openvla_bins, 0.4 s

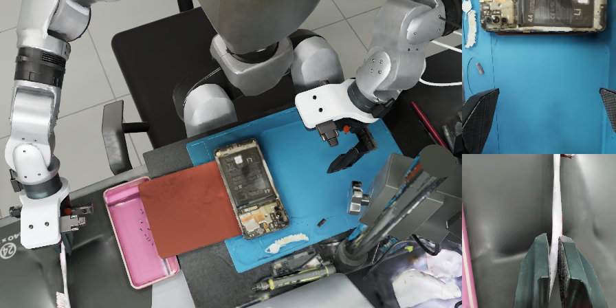R -244 140 782, 11 86 50, -98 17 -9, 6. L 127 -16 775, -40 53 75, -32 -84 43, 82. Camera 766, 0 -46 -89

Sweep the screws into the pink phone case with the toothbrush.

128 130 133 128 126 128 0 128 128 128 128 128 128 255
